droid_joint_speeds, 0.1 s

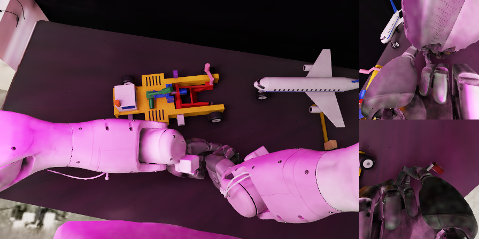R joints 117 -7 -73 114 -131 7 -19, 356 -135 51, 57 -40 -72, -14 -91 39, 12, tips -43 -86 195, -42 -106 195, -26 -78 97, -6 -81 91, 13 -87 80. L joints 78 -24 -26 88 54 -26 -16, 368 -93 62, 13 -98 -13, -40 7 -91, 21, tips -49 83 192, -48 112 192, -28 80 95, -8 83 91, 11 89 80. Camera 220 2 802, 30 5 -95, 16 -99 0

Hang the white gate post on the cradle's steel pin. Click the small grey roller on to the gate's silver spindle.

[0.00, 0.00, 0.01, -0.01, 0.00, 0.00, 0.00, 1.00, 0.000, 0.000, 0.000, 0.000, 0.000, 0.000, 0.000, 0.000, 0.000, 0.000, 0.000, 0.000, 0.000, 0.000, 0.000, 0.00, 0.00, 0.00, 0.00, 0.00, 0.00, 0.00, 0.74, -0.005, -0.010, 0.004, -0.004, 0.010, 0.004, 0.000, 0.000, 0.000, 0.000, 0.000, 0.000, 0.000, 0.000, 0.000]
